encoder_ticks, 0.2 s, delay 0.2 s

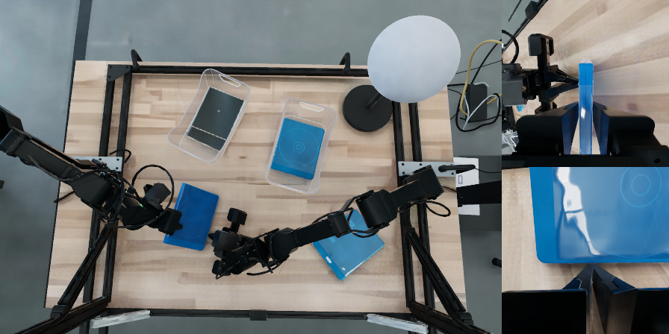R joints 22 147 101 3 29 24, -158 139 10, 20 80 -57, 97 -25 0, 0. L joints -32 56 19 -9 -6 -103, -132 229 87, -29 -64 -71, 18 70 -70, 14. Camera -146 25 1012, 20 0 -98, 2 -100 0
2301,3721,3200,2087,2380,2319,0,1681,2681,2260,1948,1984,877,14

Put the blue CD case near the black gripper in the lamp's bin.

2313,3638,3132,2009,2360,2346,0,1784,2683,2345,1870,2054,949,0
